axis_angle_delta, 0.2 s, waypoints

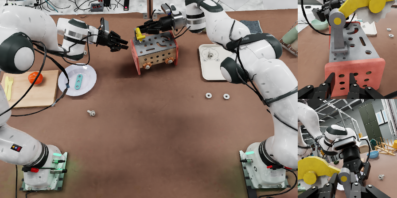R 611 57 244, -27 96 0, 92 26 -31, 28. L 588 142 156, 10 -84 -53, -99 -12 1, 30. Camera -188 -2 1049, 44 2 -90, -1 -100 -2

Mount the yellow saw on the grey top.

right position: 0.1 0.1 -0.2; rotation: -0.33 0.94 -0.01 0.3; gripper: 0.0
left rotation: -0.90 0.34 -0.28 0.1; gripper: 3.0
